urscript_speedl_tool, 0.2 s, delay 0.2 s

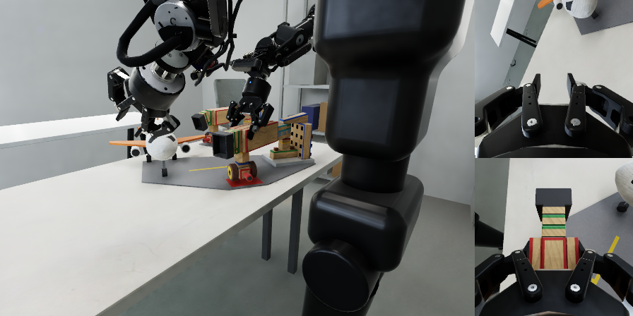R 8 156 726, -34 85 -40, -76 0 65, 65. L -205 86 505, -59 57 58, 70 71 1, 41. Camera 296, 0 29 96, 100 0 0

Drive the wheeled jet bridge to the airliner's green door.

speedl(in_tool([-0.038, 0.091, -0.024, -0.20, 0.01, 0.34]), a=5) # right
rq_move(79) # right
speedl(in_tool([0.000, 0.000, 0.000, 0.00, 0.00, 0.00]), a=5) # left
rq_move(130) # left
